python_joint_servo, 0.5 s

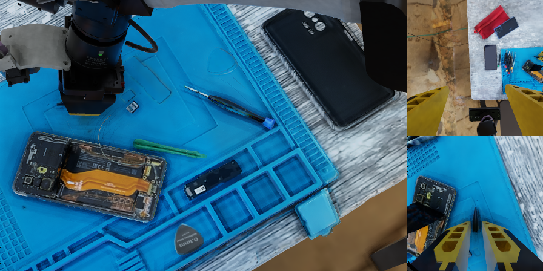R joints 45 147 130 -58 -16 -21, 364 21 19, -1 37 -93, 92 -35 -15, 18. L joints 13 78 98 -84 6 12, 275 443 307, 46 -1 -89, -2 -100 0, 94. Camera 56 30 667, 28 -16 -95, -50 -87 0
right.servo_j([0.780, 2.574, 2.273, -1.006, -0.277, -0.371])
right.gripper.move(0.018)
left.servo_j([0.226, 1.355, 1.718, -1.466, 0.113, 0.213])
left.gripper.move(0.094)

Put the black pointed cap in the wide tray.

right.servo_j([0.777, 2.584, 2.351, -1.088, -0.273, -0.383])
right.gripper.move(0.003)
